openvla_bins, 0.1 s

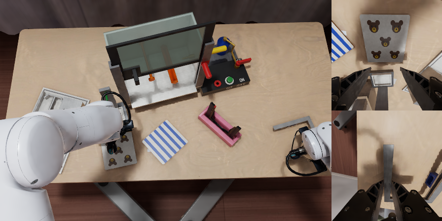R 467 139 980, 25 24 94, -28 -91 31, 13. L -173 62 980, -4 14 99, -98 19 -7, 73. Camera 990, 0 -32 -95

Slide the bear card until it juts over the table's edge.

128 128 128 128 128 128 0 128 129 134 128 128 128 229
